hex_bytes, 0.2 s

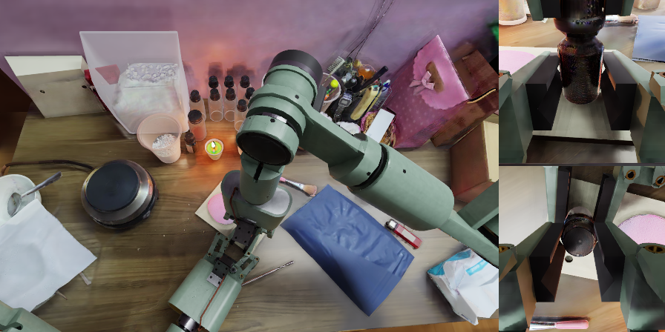R 29 551 125, 0 100 -1, -93 1 38, 19. L 26 599 118, 51 26 82, 85 0 -53, 24. Camera 626, 5 91 42, 100 -5 0

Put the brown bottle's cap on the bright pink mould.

8048077EF8028012F7E527EF8067FE8117FC801CE0
